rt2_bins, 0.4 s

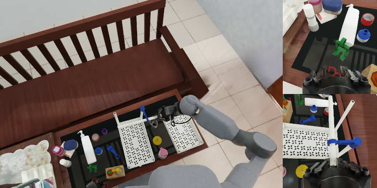R 486 -33 276, 10 54 -84, 94 22 25, 16. L 150 366 86, 42 35 -84, 61 -80 -3, 38. Camera 65 52 1461, 44 -1 -90, -3 -100 -1

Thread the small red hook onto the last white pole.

0 128 128 128 128 128 128 255 120 113 117 121 129 141 148
